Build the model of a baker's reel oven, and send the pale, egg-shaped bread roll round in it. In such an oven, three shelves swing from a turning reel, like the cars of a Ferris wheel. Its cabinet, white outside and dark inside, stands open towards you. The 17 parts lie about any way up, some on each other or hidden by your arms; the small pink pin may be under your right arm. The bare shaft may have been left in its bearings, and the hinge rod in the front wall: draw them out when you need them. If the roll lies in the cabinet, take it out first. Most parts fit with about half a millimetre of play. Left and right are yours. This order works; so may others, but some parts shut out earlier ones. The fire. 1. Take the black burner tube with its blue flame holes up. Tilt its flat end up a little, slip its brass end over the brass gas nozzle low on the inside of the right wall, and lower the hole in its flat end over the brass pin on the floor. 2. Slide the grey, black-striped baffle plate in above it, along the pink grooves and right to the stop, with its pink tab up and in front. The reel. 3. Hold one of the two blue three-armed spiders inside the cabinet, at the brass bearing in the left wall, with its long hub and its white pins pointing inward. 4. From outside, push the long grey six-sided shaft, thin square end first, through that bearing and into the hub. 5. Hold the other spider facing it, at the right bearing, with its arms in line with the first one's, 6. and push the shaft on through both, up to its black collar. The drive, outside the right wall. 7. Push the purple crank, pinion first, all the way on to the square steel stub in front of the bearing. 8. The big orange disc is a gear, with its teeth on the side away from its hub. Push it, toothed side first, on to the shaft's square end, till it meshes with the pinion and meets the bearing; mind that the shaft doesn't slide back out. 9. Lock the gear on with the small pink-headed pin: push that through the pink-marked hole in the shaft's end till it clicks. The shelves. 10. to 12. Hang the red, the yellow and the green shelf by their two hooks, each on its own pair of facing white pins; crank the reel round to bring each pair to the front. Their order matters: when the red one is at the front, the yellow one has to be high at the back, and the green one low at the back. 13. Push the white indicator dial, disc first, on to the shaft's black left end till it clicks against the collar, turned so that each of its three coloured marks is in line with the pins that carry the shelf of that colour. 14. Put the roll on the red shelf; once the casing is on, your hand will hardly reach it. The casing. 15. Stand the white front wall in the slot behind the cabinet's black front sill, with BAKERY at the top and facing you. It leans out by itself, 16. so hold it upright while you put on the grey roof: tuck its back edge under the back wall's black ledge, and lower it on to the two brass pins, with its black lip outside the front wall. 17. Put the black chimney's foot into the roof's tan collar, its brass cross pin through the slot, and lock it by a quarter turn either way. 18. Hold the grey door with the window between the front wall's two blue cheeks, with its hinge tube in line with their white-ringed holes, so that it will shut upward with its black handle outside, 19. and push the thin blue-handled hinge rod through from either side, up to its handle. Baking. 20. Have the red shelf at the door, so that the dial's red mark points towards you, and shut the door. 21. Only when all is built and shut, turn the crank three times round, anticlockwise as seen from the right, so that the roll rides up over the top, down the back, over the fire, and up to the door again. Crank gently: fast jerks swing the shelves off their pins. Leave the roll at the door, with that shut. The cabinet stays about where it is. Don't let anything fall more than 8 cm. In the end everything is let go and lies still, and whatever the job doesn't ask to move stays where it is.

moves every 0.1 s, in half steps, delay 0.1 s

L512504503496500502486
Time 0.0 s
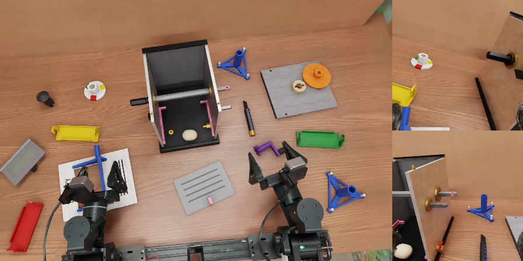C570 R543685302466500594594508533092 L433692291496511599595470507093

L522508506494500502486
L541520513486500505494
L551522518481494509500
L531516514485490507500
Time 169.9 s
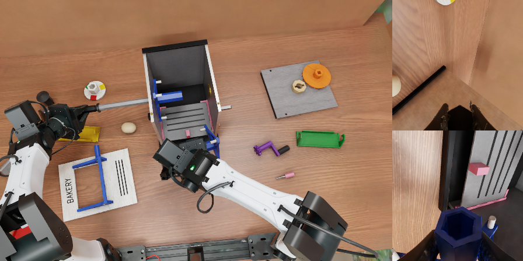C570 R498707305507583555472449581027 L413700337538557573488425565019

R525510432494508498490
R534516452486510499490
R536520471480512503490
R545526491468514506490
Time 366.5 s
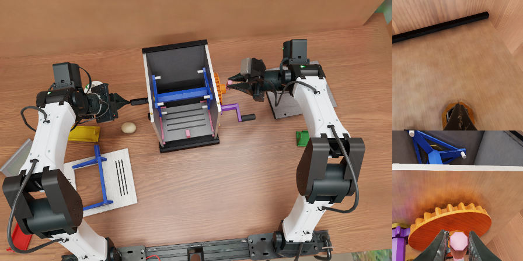C570 R519686350409539517510481598013 L445700340559572537483467593000

R497528512495502492490
R501526512497502492490
R507526515499502492490
R509526515501502492490
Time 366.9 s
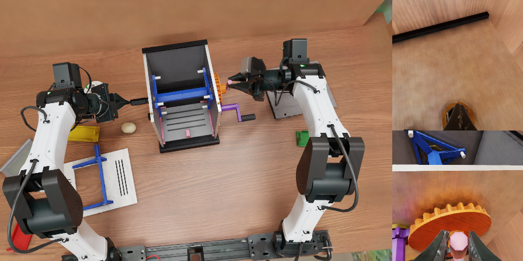C570 R519686350409539517510482598013 L445700340559572537483467593000

R507524509501502492490
R504522502503502490490
R502522498503502490490
R502522500503502490490
R504522500503502490490
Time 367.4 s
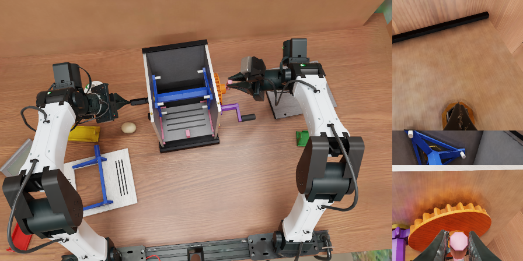C570 R519686350409539516510483598013 L445700340559572537483467593000

R504522500503502490490
R504522500503502490490
R502522500503502490490
R502522500503502490490
R504522500503502490490
R504522500501502490490
R502514498503500492490
R500506498504500494490
R500498496504500494490
R500490494504500494490
R499480492504500494490
R499470492505500492490
R499466492506500494490
R499462492506500496490
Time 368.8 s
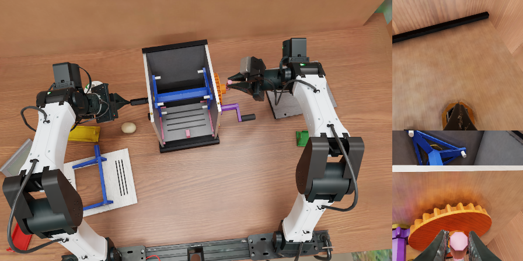C570 R519686350410541516510482598013 L445700340559572537483467593000

R501466492506500498490
R500468494506500498490
R500474494506500500490
R500478494506500500490
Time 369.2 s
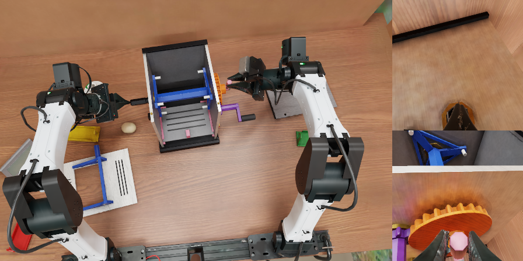C570 R519686350411542516509482598013 L445700340559572537483467593000

R500480494
R498482494
R500482494
R500480494
R500482494
R498480494
R500482494
R500482494
R500482494
R498482494
R498482494
R500482494
R500482494
R500482494
R498482494
R500482494
R500482494
R498482494
R498482494
R500482494
R500482494
R498482494
R498482494
R500482494
R500482494
R498482494
R498482494
R500482494
R500482494
R500482494
R498482494
R498482494
R500482494
R500484494
R500488494
R498492496
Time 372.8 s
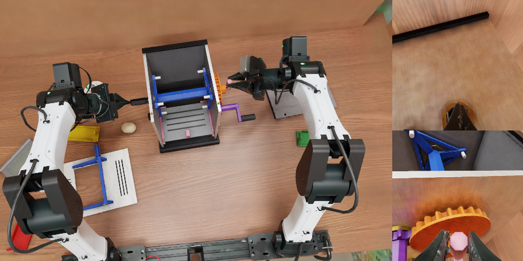C570 R519685350411542517509481598013 L445700340559572537483467593000

R498494496
R500494496
R500494496
R500494496
R498494496
R496494496
R494494496
R494496496
R494498494
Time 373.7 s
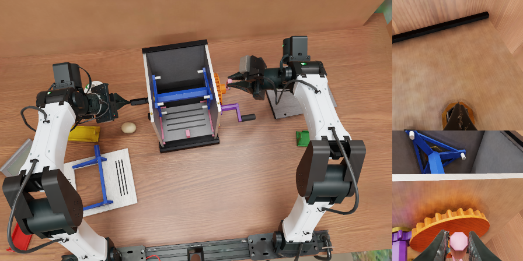C570 R519684350411541517510481598013 L445700340559572537483467593000

R494500494
R494500496
R494500496
R494500496
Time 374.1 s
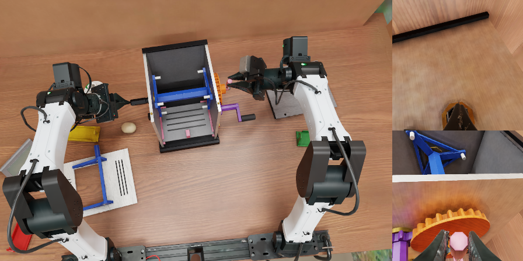C570 R519684350411541517510481598013 L445700340559572537483467593000

R494500496
R494500496
R494498496
R494498496
R496498498
R496500498
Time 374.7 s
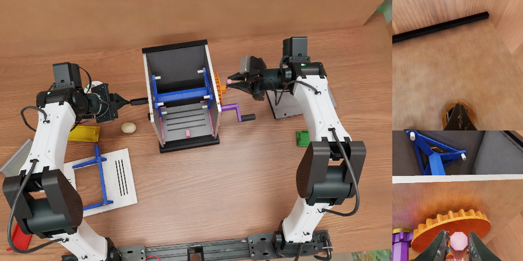C570 R518684349411541517510481598013 L445700340559572537483467593000

R496500498
hold
R496500498
R496500498
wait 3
R498502502
hold
R500504502
R500506502
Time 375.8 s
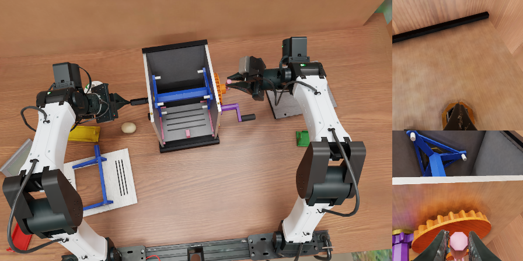C570 R518684349411541517510481598013 L445700340559572537483467593000

R498508504
R500510504
R500512504
R500516502
R500516504
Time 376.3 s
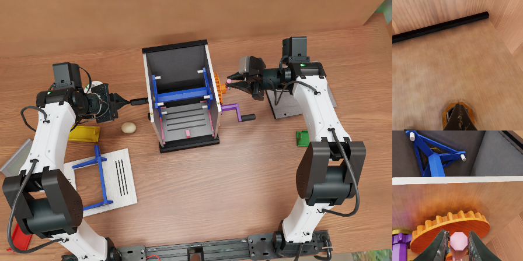C570 R518684349411541517510480597013 L445700340559572537483467593000

R500518502
R500518504
R500518504
R500518504
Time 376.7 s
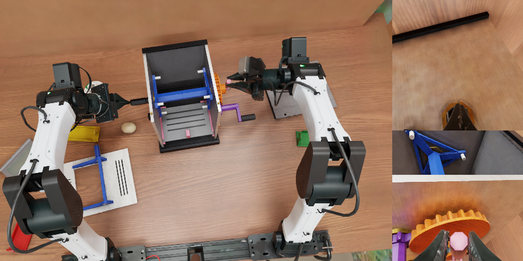C570 R518684350410541518510479597013 L445700340559572537483467593000

R500518502
R500518502
R500518502
R500518502
R500518502
R500518502
R500518502
R500516502
R508518507
R513522509494502502490
R512512501498502500490
R509506491
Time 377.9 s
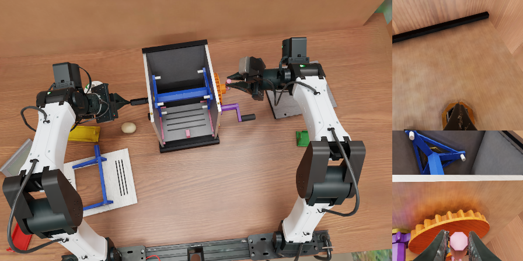C570 R518684350410540518510479597013 L445700340559572537483467593000

R503508488
R497510490
R496518494494500496490
R494526496488500495490
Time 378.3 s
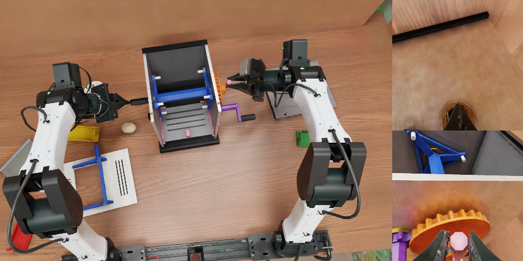C570 R518684349410539518510477597013 L445700340559572537483467593000

R498526506490500495490
R499526514490502497490
R499526516490502497490
R503524516492502497490
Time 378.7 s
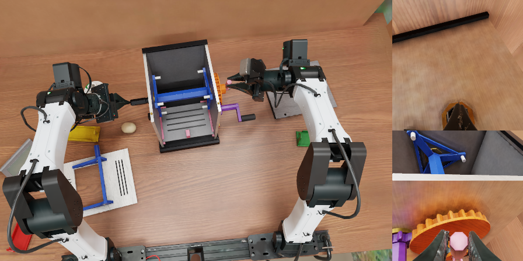C570 R518684349410539518510478597013 L445700340559572537483467593000

R509524517492502497490
R507522511494500496490
R504522504496500496490
R502520504498502494490
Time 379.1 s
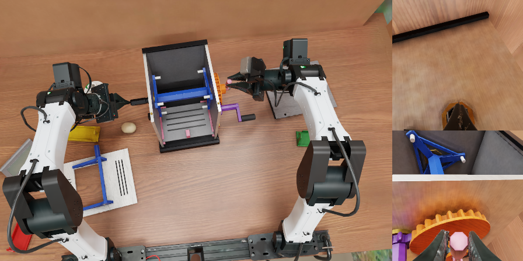C570 R518684349409538517510480597013 L445700340559572537483467593000

R502520504498502494490
R502520502496502494490
R502520502496502494490
R502522502496502494490
R502520502496502494490
R502520502496502494490
R502522502496502494490
R502520502496502494490
R508520507496502494490
R511520513496502496490
R510512503498502494490
R508504495502502494490
R503506492500502494490
R497510490499502492490
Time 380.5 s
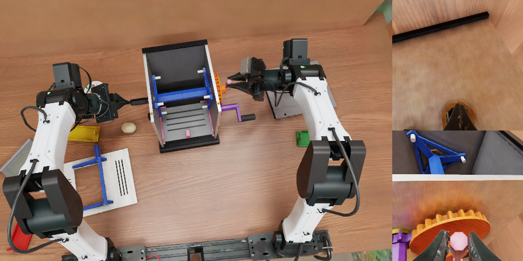C570 R518684349409538517510479597013 L445700340559572537483467593000

R494516494496502494490
R492522497494502494490
R493524508490502493490
R495526514490502495490
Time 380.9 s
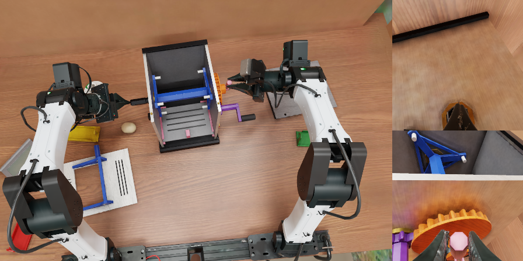C570 R518684349409538518510478597013 L445700340559572537483467593000

R497526518492500495490
R501524518492500495490
R507524519496502496490
R509524519
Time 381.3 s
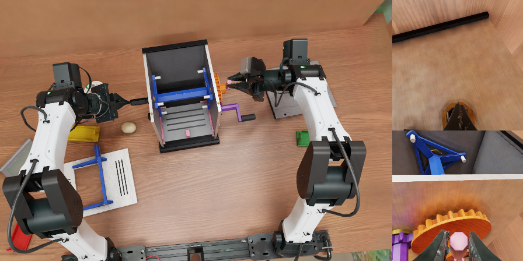C570 R518684349409539517510481598013 L445700340559572537483467593000

R505524512
R504522506500500494490
R502520504500500494490
R502520502498500494490
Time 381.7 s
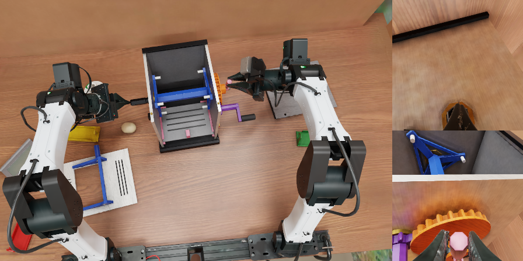C570 R518684349409538517510480598013 L445700340559572537483467593000

R502520504498500494490
R502520504498500494490
R502520504498502494490
R502520504498500494490
R502522502498502494490
R502520504498502494490
R502520502498502494490
R502520504498502494490
R502520504498500494490
R502512502
R500504502500500496490
R500496500
R500488498
R502486498
R504482498
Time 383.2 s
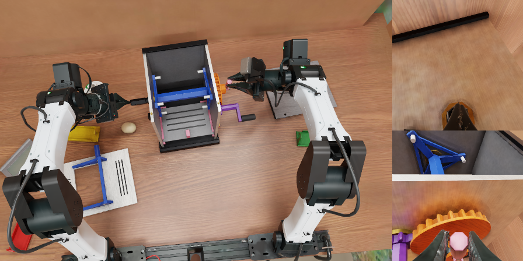C570 R518684349409538517510480597013 L445700340559572537483467593000

R504486500
R504490502
R502490504
R504492504
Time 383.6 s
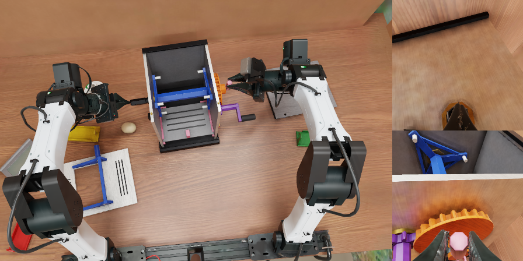C570 R519684349409539517510481598013 L445700340559572537483467593000

R504494502
R504494502
R502494502
R504494502
R504494502
R504494502
R504494502
R504494502
R504494502
R504492504
R502492504
R502492504
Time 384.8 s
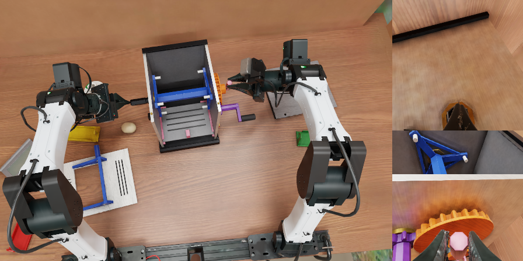C570 R519684349409539517510481598013 L445700340559572537483467593000

R502492504
R504492504
R504492504
R502494504
R502492504
R502494504
R502494504
R502494504
R502494504
R502494504
R502494504
R502494504
R502494502
R502494500
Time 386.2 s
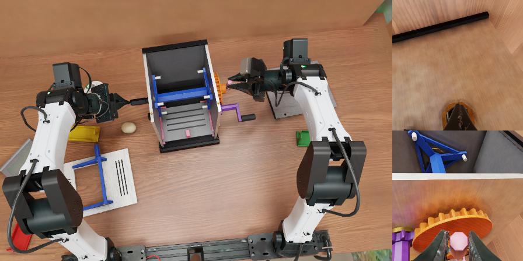C570 R519684349410540517510480597013 L445700340559572537483467593000

R500494500
R500494500
R500492500
R500492500
R500492500
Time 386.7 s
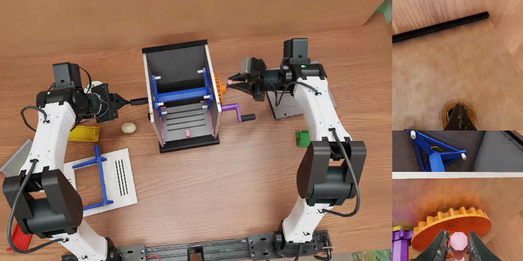C570 R519684349410540518510480597013 L445700340559572537483467593000

R500492500
R500492500
R500492500
R498492500
R498492500
R498494498
R498494498
R498494498
R498494498
R498494498
R498494498
R498494498
R500494498
R498492496
R498490496
R498490496500498504490
R498488496
R498488498
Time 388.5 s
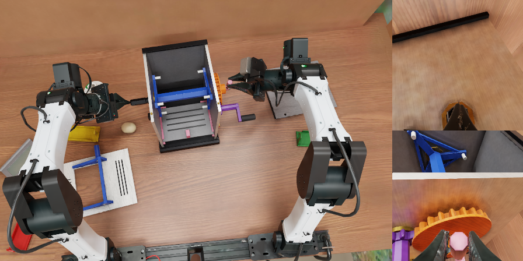C570 R519684349410540517510480598013 L445700340559572537483467593000

R498490500
R498492500
R498492498
R500496500
R500500502502500500490
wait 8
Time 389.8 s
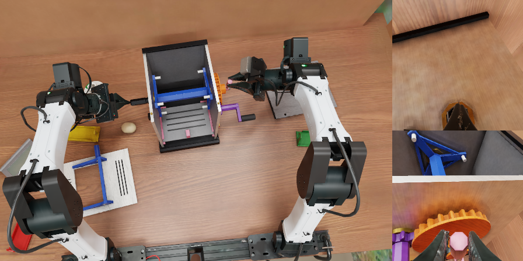C570 R519683349410540517510480597013 L445700340559572537483467593000

hold
R500502498
R500502496
R498504496500498502490
R498506496
R498508496
R498510496
R498512496
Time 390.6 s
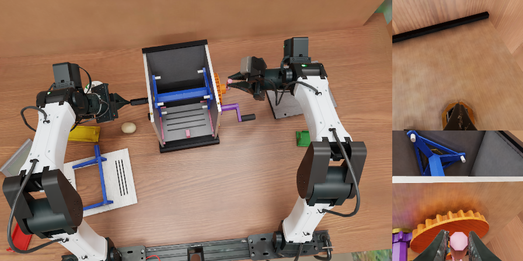C570 R519683349410540518510479597013 L445700340559572537483467593000

R498516496
R498518496
R498520494
R498522494494500502490
